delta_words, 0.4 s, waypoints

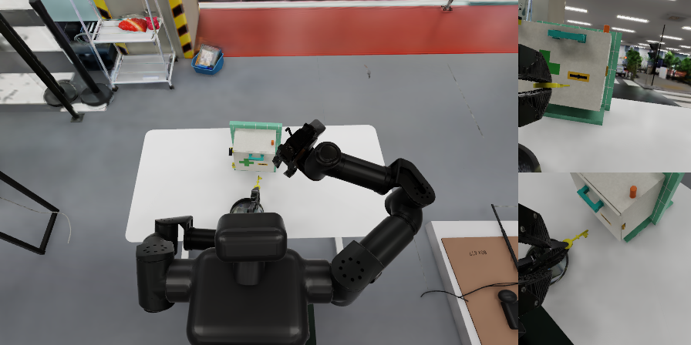R 74 954 542, -15 98 15, 70 21 -68, 28. L -19 1151 559, 13 16 98, 14 97 -18, 6. Camera 1256, -1 87 49, 100 1 0

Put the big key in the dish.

R open 1 L left 36 up 4 near 70 tipnear 21 cw 7 tipright 17 close 6
